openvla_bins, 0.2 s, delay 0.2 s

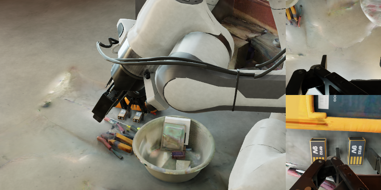R -24 83 1404, 0 82 58, 96 17 -23, 51. L -79 30 811, -42 57 71, -47 53 -70, 87. Camera 896, 0 -82 -58

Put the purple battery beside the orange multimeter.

128 111 114 128 128 128 153 128 128 128 128 128 128 255
